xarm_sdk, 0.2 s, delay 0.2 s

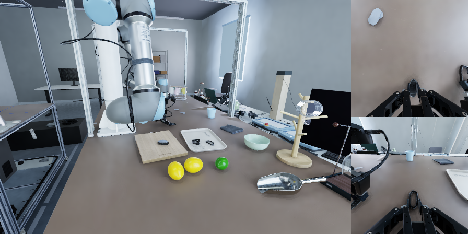R 383 -65 17, 81 12 -57, 14 -99 -1, 29. L 381 106 23, 0 0 -100, 1 -100 0, 21. Camera 49 -1247 464, 29 91 -31, 95 -31 0
right.set_servo_cartesian([383.2, -64.5, 16.8, -178.9, -55.0, 7.3])
right.set_gripper_position(279)
left.set_servo_cartesian([380.9, 106.1, 23.4, -180.0, -0.1, 0.5])
left.set_gripper_position(207)

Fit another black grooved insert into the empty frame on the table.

right.set_servo_cartesian([382.4, -66.4, 14.9, -179.2, -54.9, 7.6])
right.set_gripper_position(3)
left.set_servo_cartesian([432.8, -26.8, 42.9, -179.9, -0.1, 7.3])
left.set_gripper_position(0)
